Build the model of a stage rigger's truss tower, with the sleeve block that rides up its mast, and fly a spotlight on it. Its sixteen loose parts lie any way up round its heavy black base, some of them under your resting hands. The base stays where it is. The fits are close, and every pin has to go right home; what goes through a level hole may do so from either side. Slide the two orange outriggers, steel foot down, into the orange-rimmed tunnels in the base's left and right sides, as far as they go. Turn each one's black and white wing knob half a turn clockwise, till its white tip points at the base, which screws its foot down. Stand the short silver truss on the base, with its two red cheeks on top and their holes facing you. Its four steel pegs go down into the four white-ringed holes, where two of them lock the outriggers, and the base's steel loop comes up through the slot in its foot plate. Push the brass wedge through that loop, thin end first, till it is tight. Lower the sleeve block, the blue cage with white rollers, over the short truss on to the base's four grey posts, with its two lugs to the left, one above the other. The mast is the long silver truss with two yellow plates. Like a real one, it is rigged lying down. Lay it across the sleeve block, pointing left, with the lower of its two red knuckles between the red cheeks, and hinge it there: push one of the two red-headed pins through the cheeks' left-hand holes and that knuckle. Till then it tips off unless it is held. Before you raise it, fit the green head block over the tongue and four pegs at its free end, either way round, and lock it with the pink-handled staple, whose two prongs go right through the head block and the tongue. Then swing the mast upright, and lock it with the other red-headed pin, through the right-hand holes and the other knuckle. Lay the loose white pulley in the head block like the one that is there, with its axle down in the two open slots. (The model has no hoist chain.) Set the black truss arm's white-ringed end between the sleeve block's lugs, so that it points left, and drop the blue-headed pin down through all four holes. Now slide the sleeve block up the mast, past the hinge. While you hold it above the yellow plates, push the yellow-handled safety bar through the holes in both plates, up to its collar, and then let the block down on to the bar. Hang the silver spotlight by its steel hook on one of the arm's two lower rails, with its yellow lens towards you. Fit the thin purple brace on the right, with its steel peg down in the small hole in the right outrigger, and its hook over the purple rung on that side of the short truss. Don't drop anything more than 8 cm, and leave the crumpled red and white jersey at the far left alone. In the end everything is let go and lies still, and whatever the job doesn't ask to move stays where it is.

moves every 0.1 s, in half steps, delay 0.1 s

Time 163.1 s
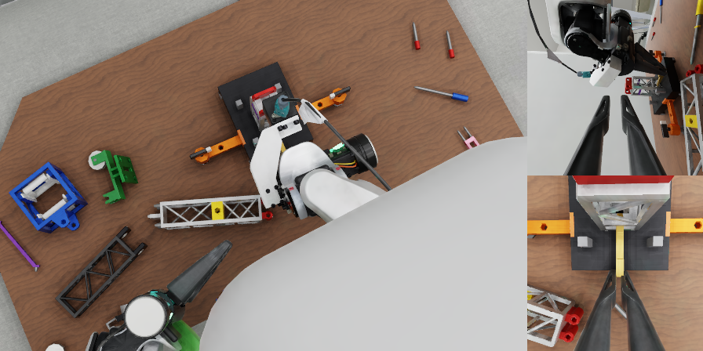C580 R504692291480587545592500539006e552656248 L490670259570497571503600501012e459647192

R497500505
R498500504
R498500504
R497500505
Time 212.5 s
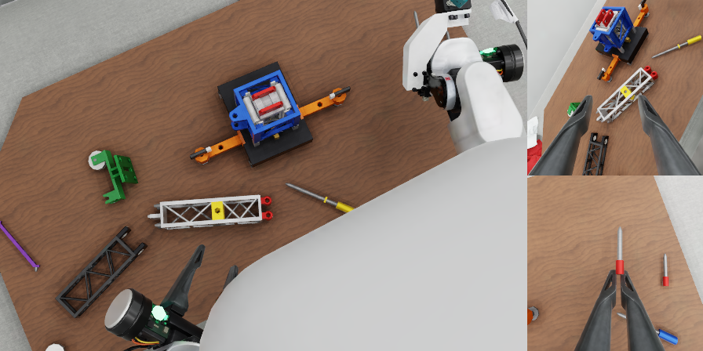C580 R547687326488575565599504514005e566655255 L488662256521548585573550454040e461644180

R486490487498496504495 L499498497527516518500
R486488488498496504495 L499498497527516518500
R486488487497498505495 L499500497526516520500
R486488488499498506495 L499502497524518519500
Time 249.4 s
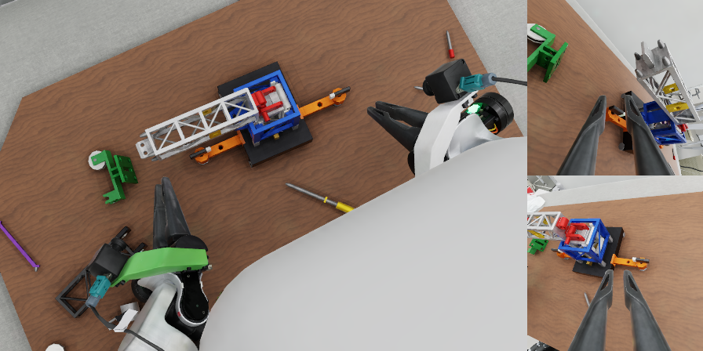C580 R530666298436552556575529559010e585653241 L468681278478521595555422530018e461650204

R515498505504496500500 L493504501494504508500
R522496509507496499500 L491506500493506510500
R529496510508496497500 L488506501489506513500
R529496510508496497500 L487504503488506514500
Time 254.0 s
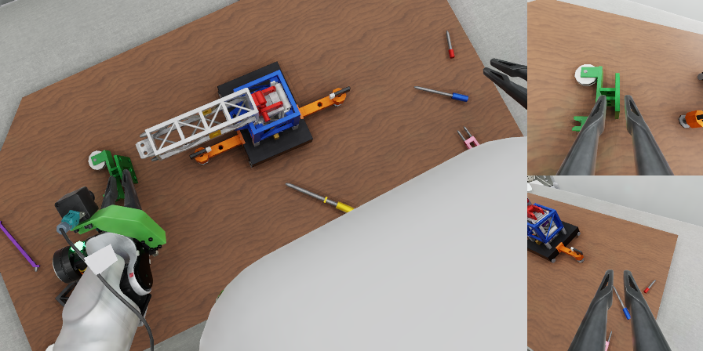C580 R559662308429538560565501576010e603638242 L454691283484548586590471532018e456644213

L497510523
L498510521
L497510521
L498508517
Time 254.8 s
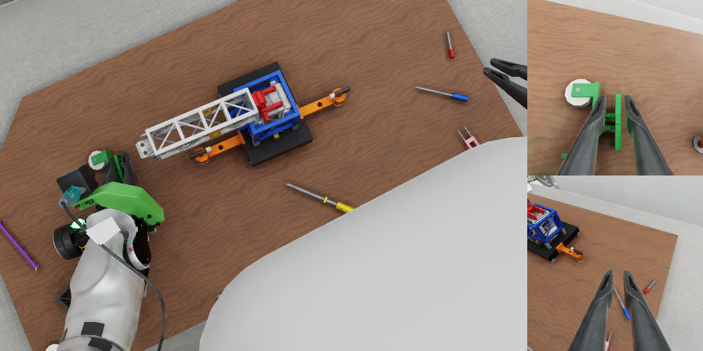C580 R559662308429538560565501576010e603638242 L453694289484548586590472532018e462645221

L500500500499500502482
L500500500499500502482
L500500500500500500495
hold
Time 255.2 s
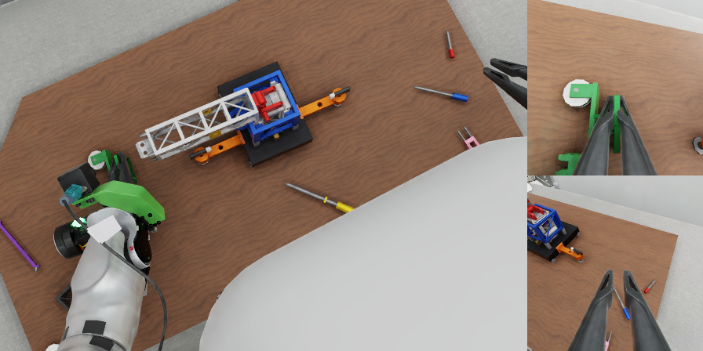C580 R559662308429538560565501576010e603638242 L453694290484548586591472532004e462645221

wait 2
L500492500
L500484500
L498476499
L498472499
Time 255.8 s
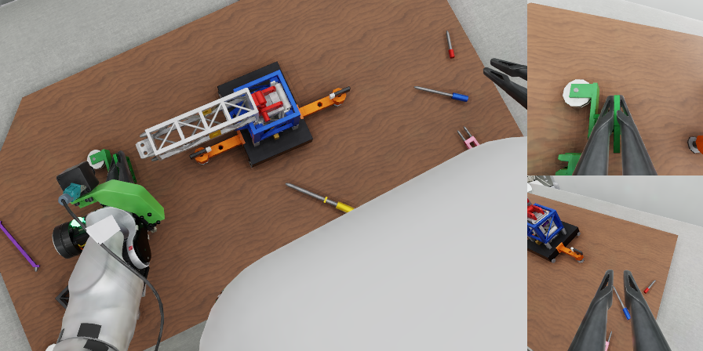C580 R559662308429538560565501576010e603638242 L453692290484548586591472532004e460644220

L498470499
L500470500
L499476502
L499488502
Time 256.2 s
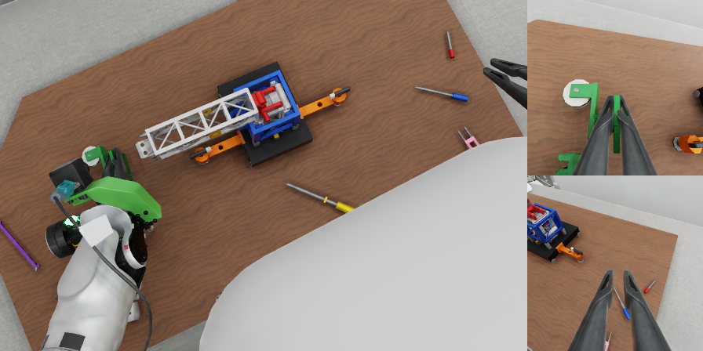C580 R559662308429538560565501576010e603638242 L453686289484548586591472532004e456642218

hold
hold
hold
L508494493
L517488488
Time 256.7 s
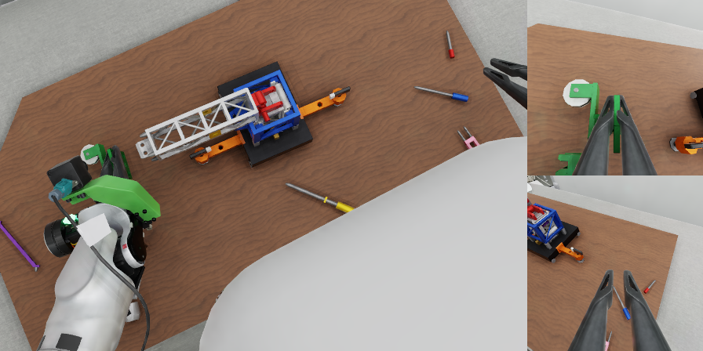C580 R559662308429538560565501576010e603638242 L453685289484548586591472532004e455641217

L520490486
L517492488
L520494487
L522496486
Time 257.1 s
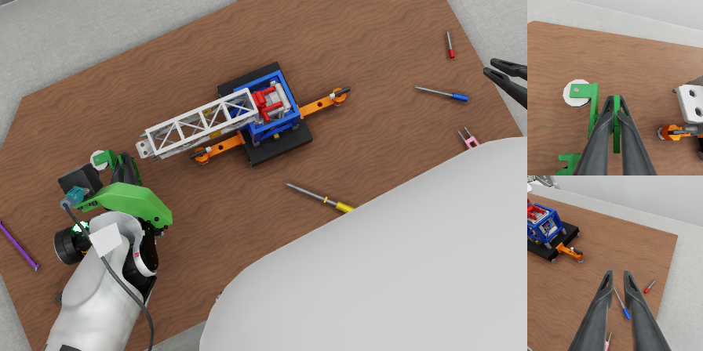C580 R559662308429538560565501576010e603638242 L457683287484548586590472532004e454641214

L523498485
L524498483
L526498484
L526498484
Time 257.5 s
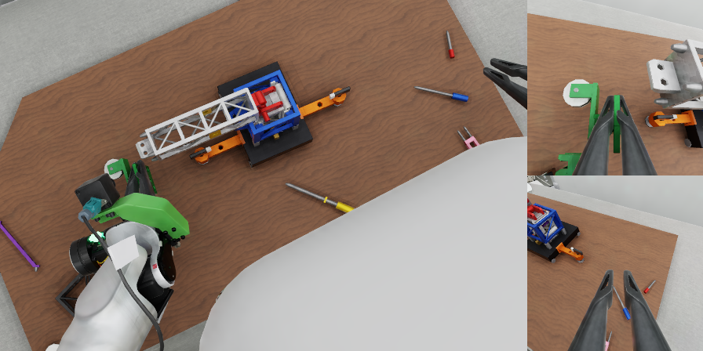C580 R559662308429538560565501576010e603638242 L462682284484548586590472532004e453642212

L523498485
L523500485
L526502484
L526502484503502499497
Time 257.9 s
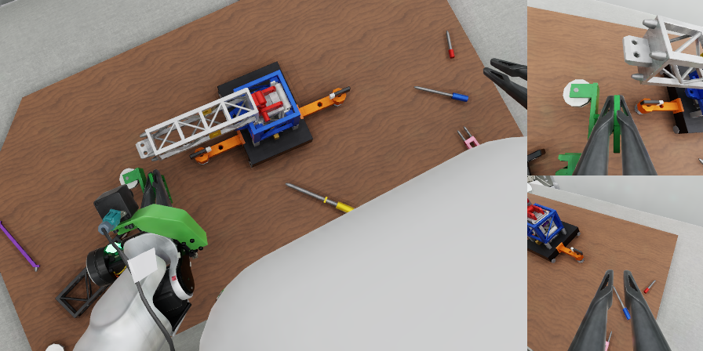C580 R559662308429538560565501576010e603638242 L467682281484548586590472532004e454643210

L528502485
L526504484
L528504485
L528502485e514516485
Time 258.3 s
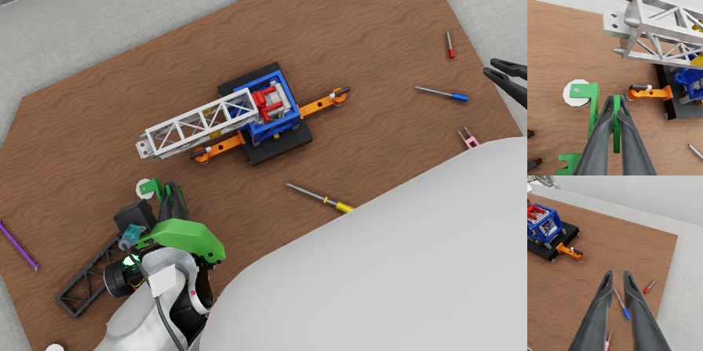C580 R559662308429538560565501576010e603638242 L471682278484547587591471532004e455644209

L528504485e517518484
L526508484
L526506484
L528506485
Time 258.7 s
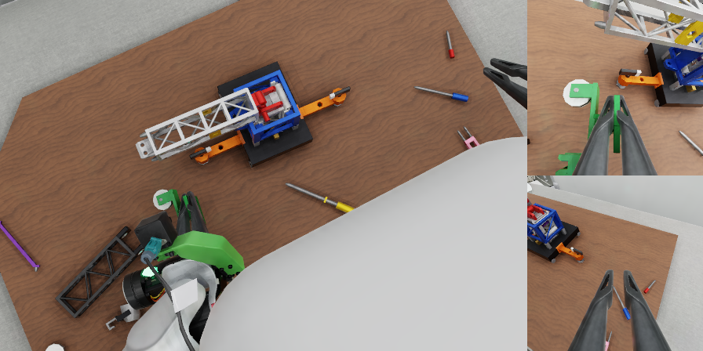C580 R559662308429538560565501576010e603638242 L477683275485547587591472531004e458647206

L526508484
L526510484
L526508484
L525510486
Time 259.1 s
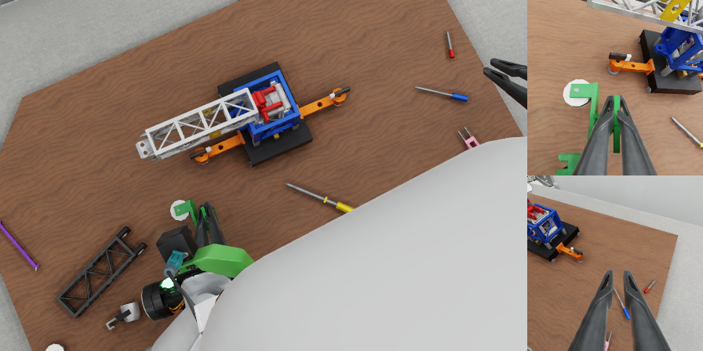C580 R559662308429538560565501576010e603638242 L482684272485547587591472531004e463651201

L522514486
L520514487
L520512487
L519510489e527512482
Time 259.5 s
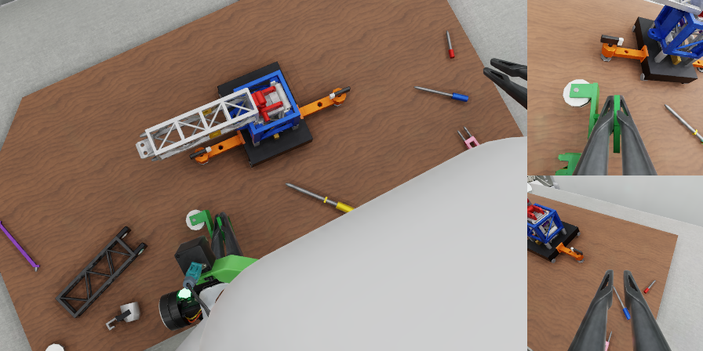C580 R559662308429538560565501576010e603638242 L486686269485547587591471531004e467653199

L516510490e529510481
L514512489
L512510493
L512506495
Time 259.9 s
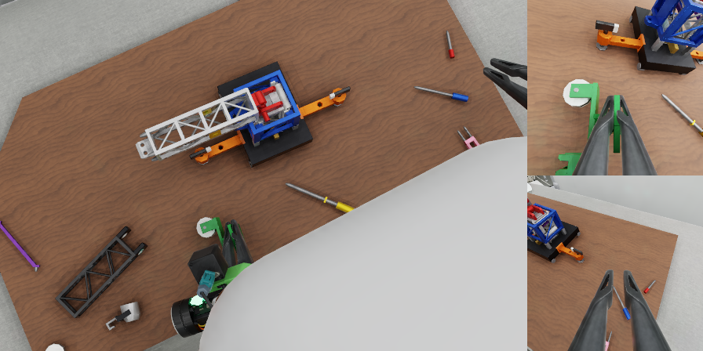C580 R559662308429538560565501576010e603638242 L489688267485547587591471532004e472655196

L512506493e525506486
L510506494e529506483
L505510494
L503510499
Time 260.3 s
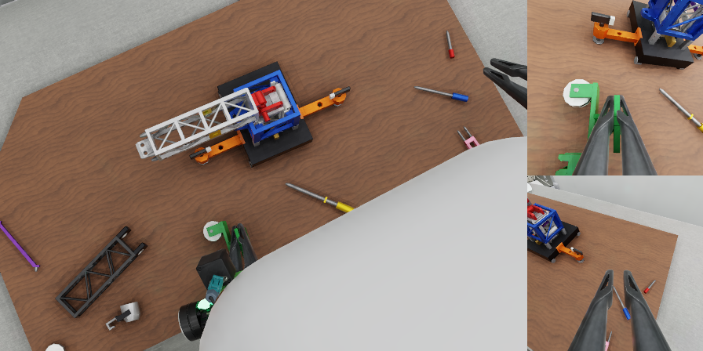C580 R559662308429538560565501576010e603638242 L490689266485547587591471531004e475656194

L502508501
L502508501e521504490
L500508500e523504489
L502510496
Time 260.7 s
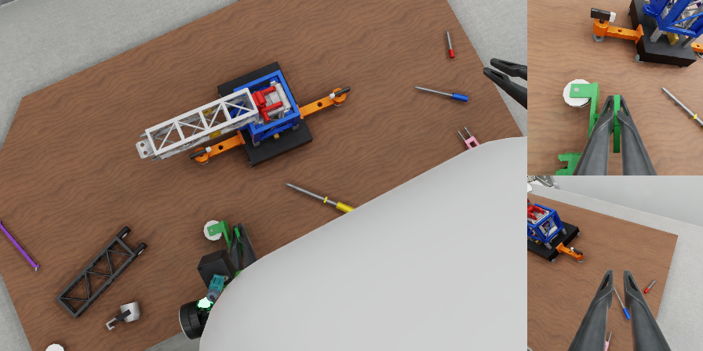C580 R559662308429538560565501576010e603638242 L490691267485546587591471531004e478656194

L503506499
L503506499
L501506498
L500508500e521502493
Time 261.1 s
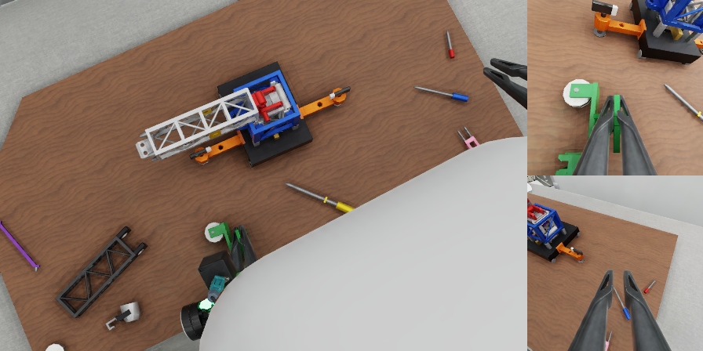C580 R559662308429538560565501576010e603638242 L491692266485547587591471531004e480656193

L502506501e524502492
L504506497
L501506498
L501506498
